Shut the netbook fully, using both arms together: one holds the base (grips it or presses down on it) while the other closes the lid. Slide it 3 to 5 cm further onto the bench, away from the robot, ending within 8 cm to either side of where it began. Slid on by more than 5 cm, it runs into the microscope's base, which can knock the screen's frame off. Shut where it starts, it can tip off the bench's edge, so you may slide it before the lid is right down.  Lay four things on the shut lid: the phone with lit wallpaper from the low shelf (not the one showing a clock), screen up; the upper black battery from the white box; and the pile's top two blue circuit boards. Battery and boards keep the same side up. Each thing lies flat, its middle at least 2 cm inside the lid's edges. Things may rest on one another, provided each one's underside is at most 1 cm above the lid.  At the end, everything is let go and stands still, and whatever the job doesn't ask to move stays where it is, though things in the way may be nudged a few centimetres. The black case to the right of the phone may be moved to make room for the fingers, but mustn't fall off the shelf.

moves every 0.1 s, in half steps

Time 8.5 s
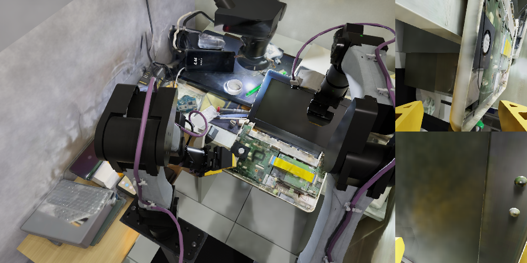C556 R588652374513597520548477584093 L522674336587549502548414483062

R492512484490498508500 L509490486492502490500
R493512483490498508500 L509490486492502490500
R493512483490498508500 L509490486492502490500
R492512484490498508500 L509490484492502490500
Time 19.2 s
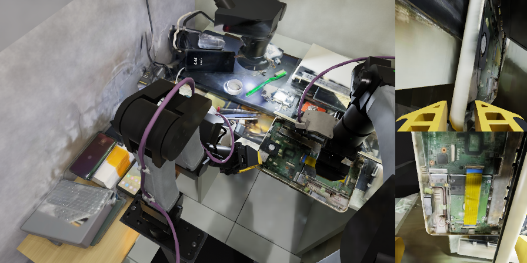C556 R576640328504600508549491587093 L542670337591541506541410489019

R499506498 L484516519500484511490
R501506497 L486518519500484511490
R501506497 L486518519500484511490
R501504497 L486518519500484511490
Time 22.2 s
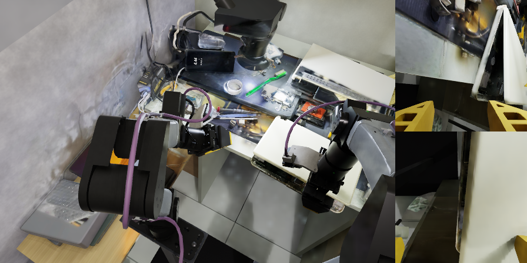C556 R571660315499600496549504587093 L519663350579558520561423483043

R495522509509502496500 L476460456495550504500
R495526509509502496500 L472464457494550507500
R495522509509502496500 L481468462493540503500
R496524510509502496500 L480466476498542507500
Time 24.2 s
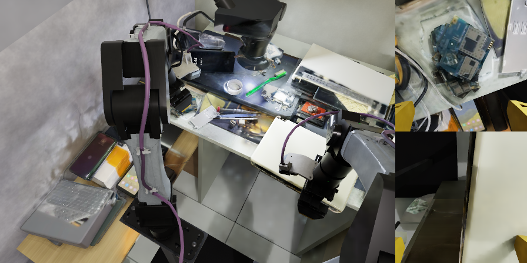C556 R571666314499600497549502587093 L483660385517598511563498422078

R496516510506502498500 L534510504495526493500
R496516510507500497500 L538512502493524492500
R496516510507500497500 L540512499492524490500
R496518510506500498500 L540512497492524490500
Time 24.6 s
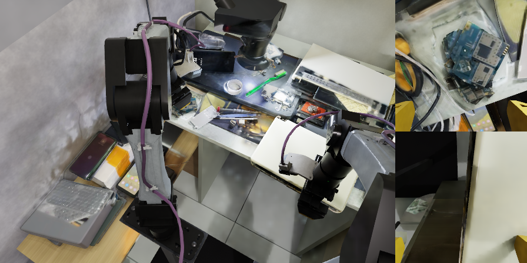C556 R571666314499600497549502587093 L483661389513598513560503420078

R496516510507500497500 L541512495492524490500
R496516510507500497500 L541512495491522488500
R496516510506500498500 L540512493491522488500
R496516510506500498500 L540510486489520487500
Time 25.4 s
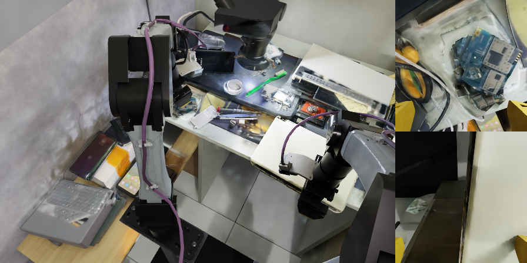C556 R571666314499600497549502587093 L483662392510598515558507419078

R496516510507500497500 L540506476487518484500
R496516510507500497500 L540508476487518484500
R496516510506500498500 L540508476487518484500
R496516510506500498500 L542508475487518484500
R496516510507500497500 L541508473485518484500
R496516510507500497500 L541508473485518484500
R496516510507500497500 L541508473485518484500
R496516510506500498500 L541508473484518482500
R496516510506500498500 L541508473484518482500
R496516510507500497500 L539506474487516484500
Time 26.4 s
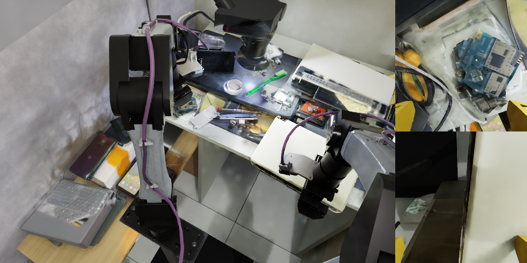C556 R571666314499600497549502587093 L483662393509598515556507418078

R496516510506500498500 L536504473487514484500
R496516510506500498500 L536504473486514482500
R496516510507500497500 L536504473486514482500
R496516510507500497500 L536504473486512482500
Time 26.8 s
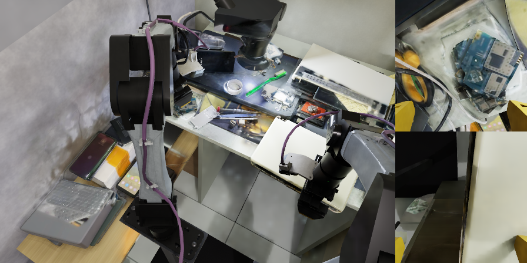C556 R571666314500600497549502587093 L483662393509598515555507417078

R496516510506500498500 L536504473486512482500
R496516510506500498500 L536504473486512482500
R496516510506500498500 L536504473486512482500
R496518510506500498500 L536504473486512482500
R496516510506500498500 L536504473486512482500
R496516510507500497500 L535502473487510484500
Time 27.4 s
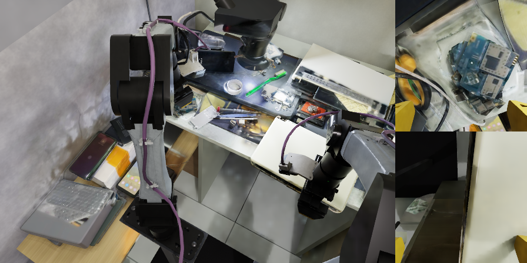C556 R571666314500600498549502587093 L485663392512598513554505416078

R496516510506500498500 L527500476490508485500
R496516510506500498500 L520500481491506488500
R496516510506500498500 L515500488494504491500
R496516510506500498500 L513500489494502491500
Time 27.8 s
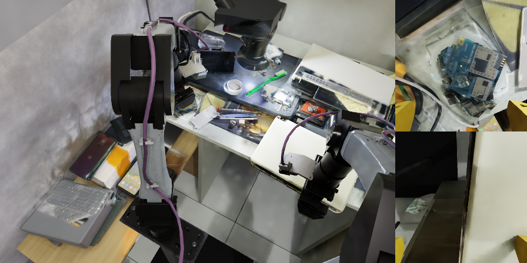C556 R571666314500600498549502587093 L486663391514598511552502414078

R496516510506500498500 L513500489494502491500
R496516510506500498500 L513500489494502491500
R496490506506502498500 L513504489494500491500
R496464500506500498500 L514508486495500493500
R500442485509502496500 L514514486495500493500
R505420468509504496500 L515520483495498493500
R514420449515508494500 L512524482495498493500
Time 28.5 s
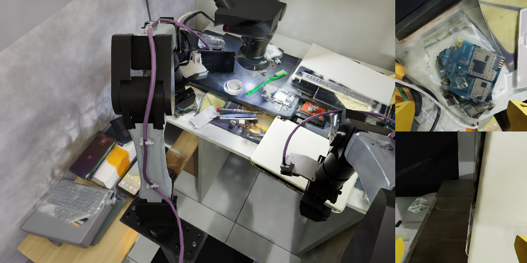C556 R571660310500600499550501586093 L487663391514598511551502414078

R522434431515510494500 L512528480495498493500
R518458431509508496500 L512526482495498493500
R511476420506506498500 L512520487497498493500
R511484414504504499500 L511516489497498493500
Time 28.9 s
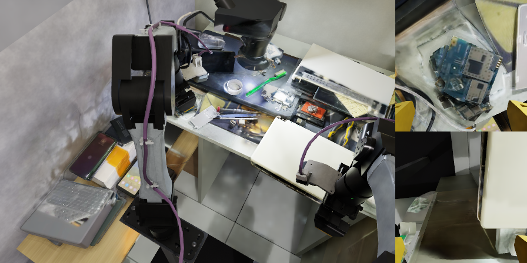C556 R575652300503600505557495582093 L487665390514598510551501414078

R513484413506504498500 L510516487497496493500
R514480415507504497500 L511516485495496493500
R509484425507500497500 L511516485495498493500
R506488433506498498500 L511514485495496493500
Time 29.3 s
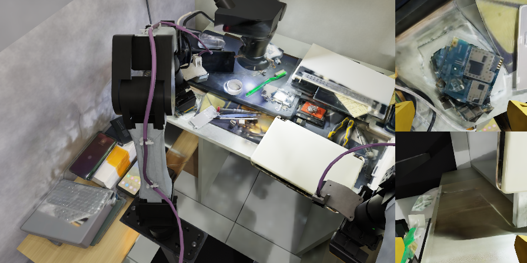C556 R579649288505600508562491578093 L487665390514598510551501414078

R500492446506496498500 L509514486495496493500
R497496465504494499500 L509514486495496493500
R495496472504494499500 L509514486495496493500
R497498475504494499500 L509514486495496493500
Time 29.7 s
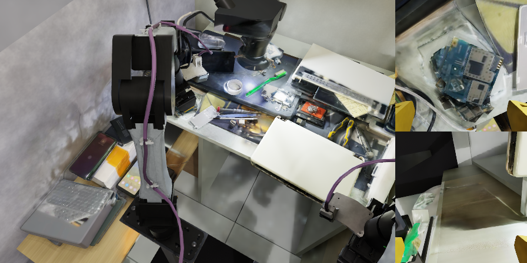C556 R581648281505599509563490577093 L487665390514598510551501414078

R499496475506498498500 L509514486495496493500
R498496479506498498500 L510512487497498493500
R497498482506496498500 L509506494498498494500
R496498484504496499500 L506502498
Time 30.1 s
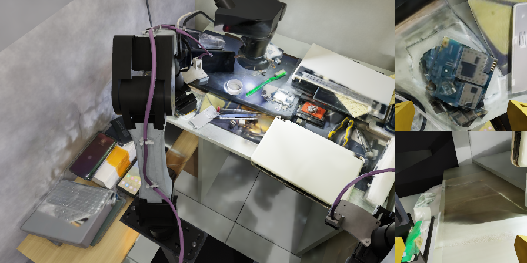C556 R582647277505599510564489576093 L488667388516598508552499414078

R496498484505496496500
R497498486505498496500
R496498491505498496500
R494500496
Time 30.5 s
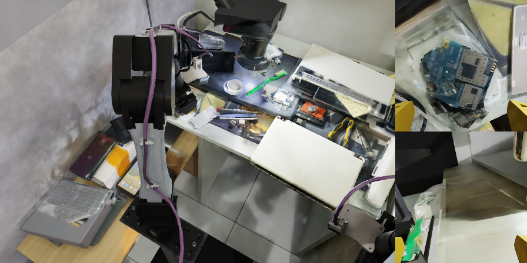C556 R582646275506599511564488576093 L488667388517598509552499415078

R494502500
R494502500
R496502500
R496502500
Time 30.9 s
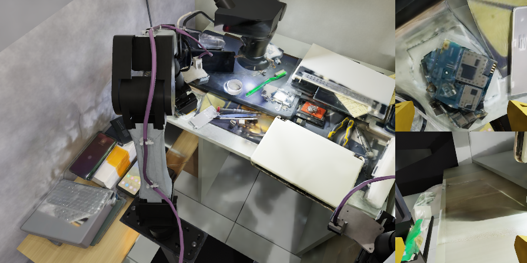C556 R582646275505599511563488576093 L488667389517598509552499415078

R496502500
R496502500
R496502500
hold
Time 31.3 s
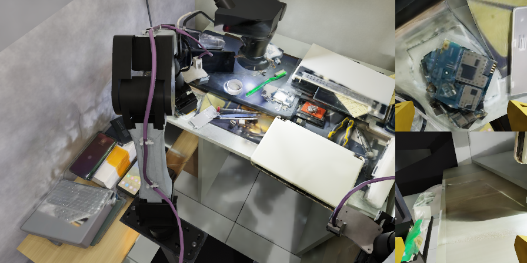C556 R581647275506599511563488577093 L488667389517598509552498415078

hold
hold
hold
hold
L499512503
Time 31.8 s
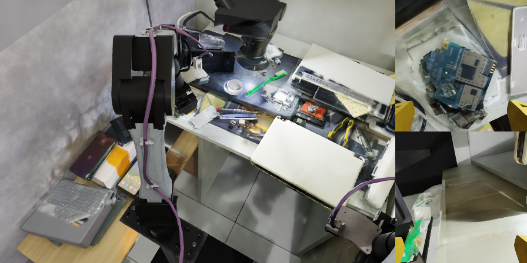C556 R581647275506599512563487576093 L488667388517598509552498415078

L498522505
L496528506
L496524506
L495522504
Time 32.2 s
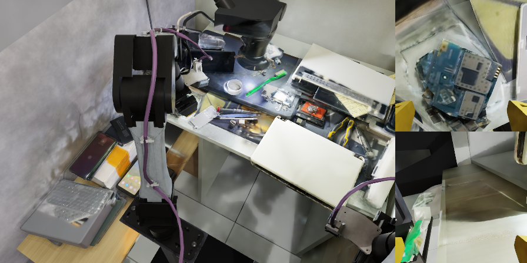C556 R581647275506599512563487576093 L488670389517598508552498415078

L495518504
L496522501
L496524501
L494526502
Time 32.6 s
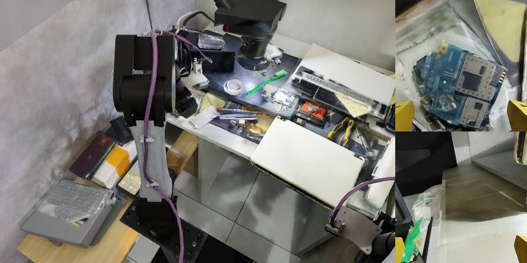C556 R581647275506599512563487576093 L488672389517598509552499415078

L495520504
L495514504
L495508504
L496506501
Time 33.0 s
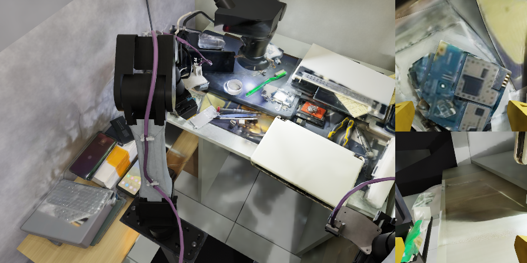C556 R581647275506599512563487576093 L488674389517598509552498415078

L496506501
L496506500
L496506500
L496506501
L496506501
L496506501
L496506501
L498506501
L498506501
L498506501500500500495
L498506501500500500495
L497506499500500500492
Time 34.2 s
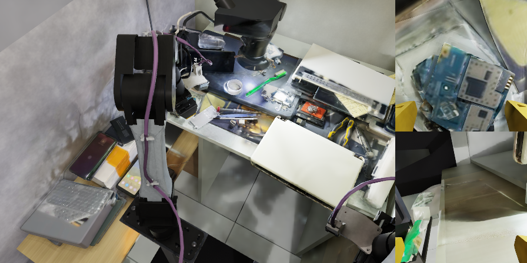C556 R581647275506599512563487576093 L488674390517598510552499415072

L499504496498502501492
L498504494498502501492
L500504494496500500492
L497504493496500500492
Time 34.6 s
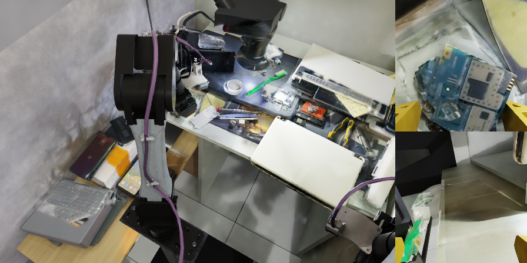C556 R581647275506599512563487576093 L488674390517598511552500415066

L499504492496500500495
L500504494496502500506
L500482494
L499458492
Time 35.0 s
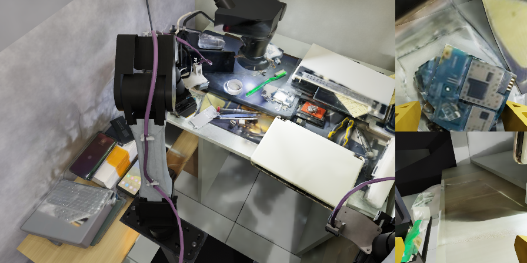C556 R581647275506599512563487576093 L488674390517598510552500415066

L499436486
L500416478
L501408459
L504402438504500500500
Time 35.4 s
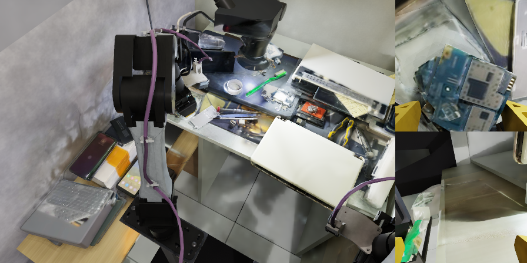C556 R581647275506599512563487576093 L488668387517598507552497415066

L521410427506494500500
L536434412502490499500
L544456422499488498500
L554466431499482498500
